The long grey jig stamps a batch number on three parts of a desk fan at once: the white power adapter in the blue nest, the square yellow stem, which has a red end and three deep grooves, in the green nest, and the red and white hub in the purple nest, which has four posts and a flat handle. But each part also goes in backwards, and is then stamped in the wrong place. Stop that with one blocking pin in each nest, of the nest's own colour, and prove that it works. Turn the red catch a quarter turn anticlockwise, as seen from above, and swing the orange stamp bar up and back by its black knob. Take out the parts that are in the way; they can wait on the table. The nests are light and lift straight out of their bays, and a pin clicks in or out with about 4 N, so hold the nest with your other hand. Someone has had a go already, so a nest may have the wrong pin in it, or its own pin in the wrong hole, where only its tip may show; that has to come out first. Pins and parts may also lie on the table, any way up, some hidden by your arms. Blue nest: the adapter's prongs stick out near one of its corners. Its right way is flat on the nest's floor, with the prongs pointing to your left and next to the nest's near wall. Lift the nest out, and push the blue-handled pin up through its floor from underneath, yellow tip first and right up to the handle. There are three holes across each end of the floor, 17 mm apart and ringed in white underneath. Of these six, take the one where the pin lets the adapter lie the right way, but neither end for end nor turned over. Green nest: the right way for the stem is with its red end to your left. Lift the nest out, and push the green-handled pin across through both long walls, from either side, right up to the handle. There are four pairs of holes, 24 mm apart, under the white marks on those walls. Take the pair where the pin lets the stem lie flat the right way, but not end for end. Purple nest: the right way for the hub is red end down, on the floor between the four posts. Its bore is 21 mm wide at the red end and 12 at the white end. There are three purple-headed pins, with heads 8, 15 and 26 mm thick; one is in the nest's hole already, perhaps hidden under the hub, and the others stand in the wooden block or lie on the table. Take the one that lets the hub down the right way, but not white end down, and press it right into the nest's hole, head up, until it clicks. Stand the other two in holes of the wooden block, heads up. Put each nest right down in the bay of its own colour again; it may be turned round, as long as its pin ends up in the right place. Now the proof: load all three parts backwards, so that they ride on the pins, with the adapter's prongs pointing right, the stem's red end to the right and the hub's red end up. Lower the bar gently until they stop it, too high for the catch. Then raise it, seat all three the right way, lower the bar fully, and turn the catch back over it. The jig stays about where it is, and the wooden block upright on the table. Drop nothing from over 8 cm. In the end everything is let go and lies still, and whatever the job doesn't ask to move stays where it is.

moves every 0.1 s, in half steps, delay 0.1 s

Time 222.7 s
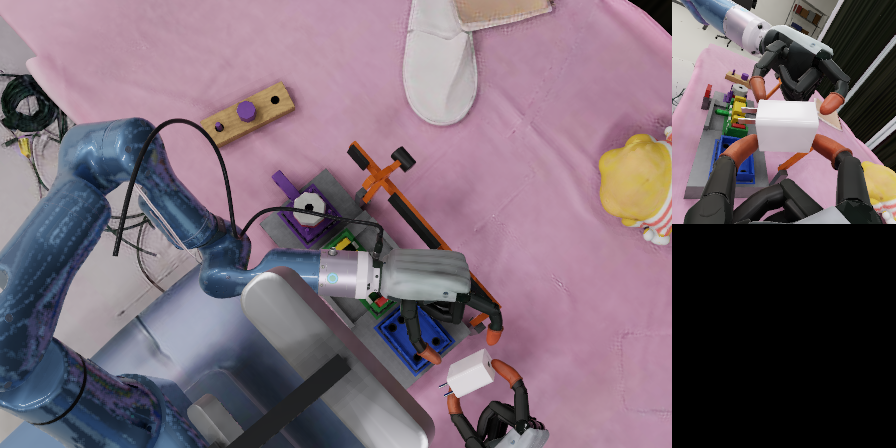C582 R547797246467520592582459539050e538768157 L543791255543538418589470533060e446746306

R500498508505510527490
R497498509506508522490
R497500506503504511490
hold
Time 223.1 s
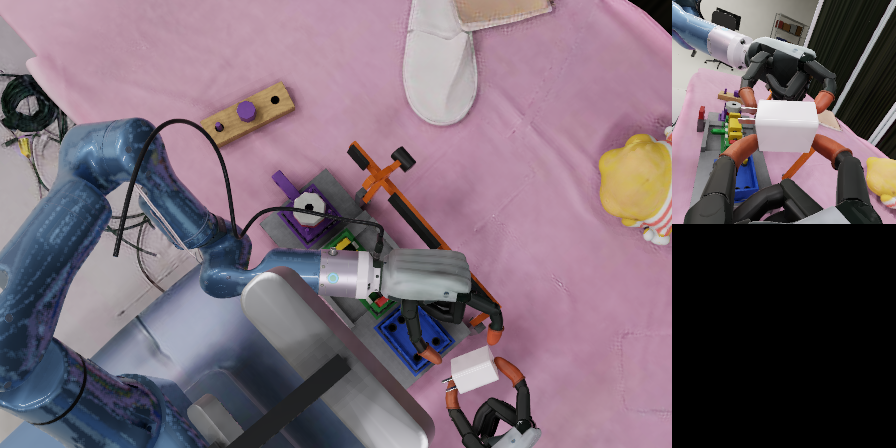C582 R547797247469513594589470533050e537769157 L543791255543538418589470533060e446746306

hold
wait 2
L503502494500500503500
L504504490500500506500
L502504486
